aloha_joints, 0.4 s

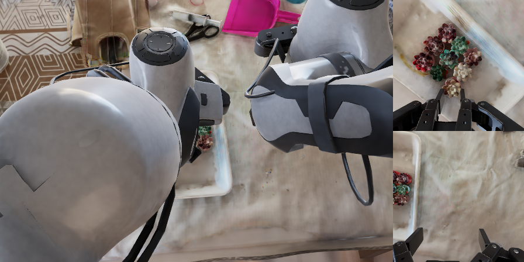R joints 4 -16 12 -165 7 149 1, 338 -211 120, 0 0 -100, 14 -99 0, 88. L joints 82 -23 -130 -144 -42 153 36, 334 1 37, -1 -1 -100, -75 -67 2, 29. Camera 17 -6 849, 40 -5 -92, -8 -100 2
[1.431, -0.399, -2.267, -2.514, -0.739, 2.664, 0.632, 0.32, 0.065, -0.275, 0.212, -2.874, 0.118, 2.596, 0.013, 1.00]

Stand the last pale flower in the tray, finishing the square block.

[1.431, -0.425, -2.273, -2.501, -0.741, 2.668, 0.627, 0.49, 0.065, -0.275, 0.212, -2.874, 0.118, 2.596, 0.013, 1.00]
